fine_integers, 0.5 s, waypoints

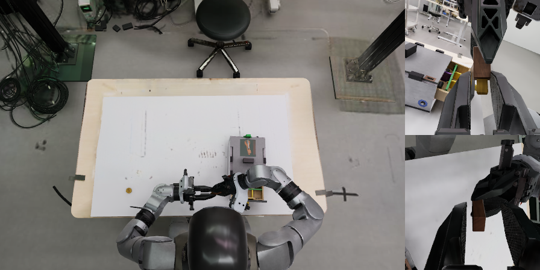R 174 -19 156, -20 73 -65, 23 68 69, 30. L 173 -6 145, 2 -100 5, -94 0 34, 15. Camera 65 38 1115, 31 -1 -95, -1 -100 1
17388,-1907,15628,-1943,-26147,-11376,2966,17333,-556,14538,13194,-9145,9824,1546

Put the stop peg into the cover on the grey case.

17244,-2172,15349,-2074,-26167,-11199,2914,17294,-572,14507,13204,-9122,9826,0
